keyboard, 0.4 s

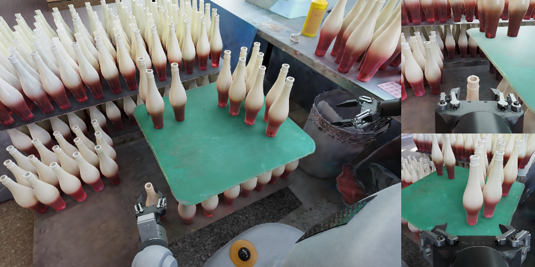R 451 498 546, -69 58 44, 54 0 84, 102. L -179 716 365, -24 44 86, 96 0 27, 59. Camera 705, 0 74 68, 100 0 0

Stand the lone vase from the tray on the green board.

L> a5 f14 w18
